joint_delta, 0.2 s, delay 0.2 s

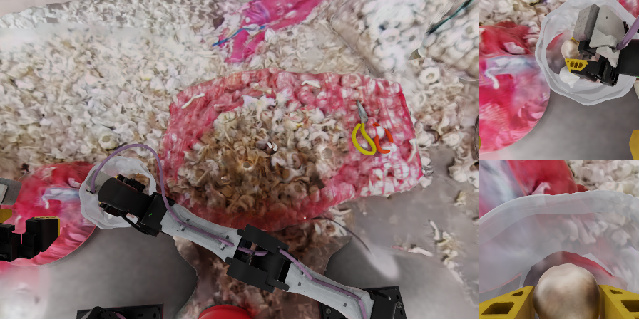R joints 62 164 142 -10 1 0, 335 343 77, 40 74 -53, 88 -48 0, 40. L joints 36 70 73 -73 22 45, 236 398 276, 48 -11 -87, -21 -98 1, 94. Camera 143 -4 789, 34 -2 -94, -7 -100 0

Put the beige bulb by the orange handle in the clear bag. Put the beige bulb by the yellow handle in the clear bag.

R499513507520497499460 L500501500500500500501
